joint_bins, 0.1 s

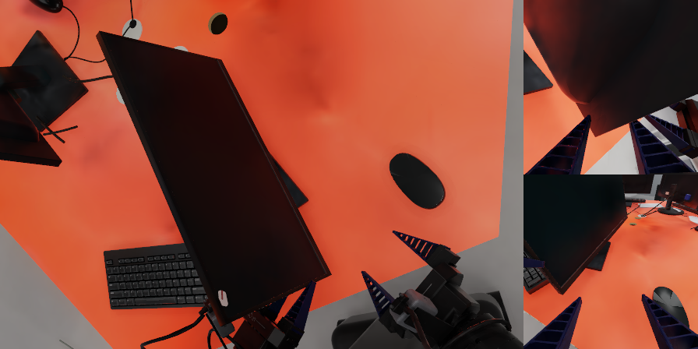R joints 43 -47 26 -127 4 -12 -77, 201 -134 134, 76 57 -31, 60 -80 2, 78. L joints 34 35 -42 -127 52 1 106, 191 3 138, 70 -65 -29, -38 -68 62, 49. Camera 233 -282 862, 18 39 -90, -24 -88 -42

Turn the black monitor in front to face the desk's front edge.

128 128 128 128 128 128 128 196 127 127 128 129 128 129 128 78
